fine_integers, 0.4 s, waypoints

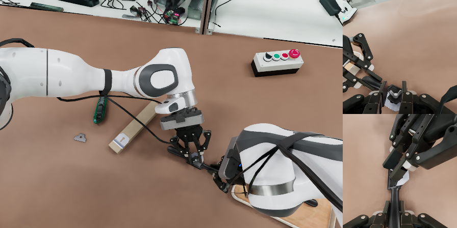R 363 -96 16, 16 55 -82, 96 -28 0, 19. L 381 -33 35, -71 -35 -61, -22 93 -29, 27. Camera 158 5 771, 45 8 -89, 17 -98 0
36305,-9583,1562,-21580,-16154,-6770,1910,38101,-3301,3532,1037,-22587,4504,2738

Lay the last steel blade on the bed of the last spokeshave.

36298,-9593,1556,-21572,-16149,-6763,0,39101,-2766,5048,1060,-22632,4484,3557
